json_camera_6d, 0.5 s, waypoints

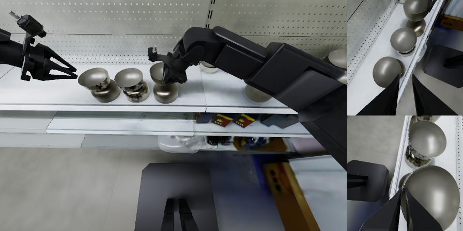R -35 -133 414, -55 38 74, -12 -92 38, 8. L -330 -140 334, 51 7 86, 42 85 -32, 27. Base. Camera 428, 0 -49 -87
{"right": {"position": [-0.035, -0.133, 0.414], "rotation": [-0.824, -0.118, -0.554, -0.122, -0.918, 0.377], "gripper": 0.008}, "left": {"position": [-0.330, -0.140, 0.334], "rotation": [0.754, -0.523, -0.397, 0.420, 0.849, -0.320], "gripper": 0.027}, "base": [0.000, 0.000, 0.000]}

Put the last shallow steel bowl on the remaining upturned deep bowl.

{"right": {"position": [-0.033, -0.129, 0.429], "rotation": [-0.841, -0.092, -0.533, -0.126, -0.925, 0.358], "gripper": 0.000}, "left": {"position": [-0.330, -0.140, 0.334], "rotation": [0.754, -0.524, -0.396, 0.420, 0.849, -0.322], "gripper": 0.028}, "base": [0.000, 0.000, 0.000]}
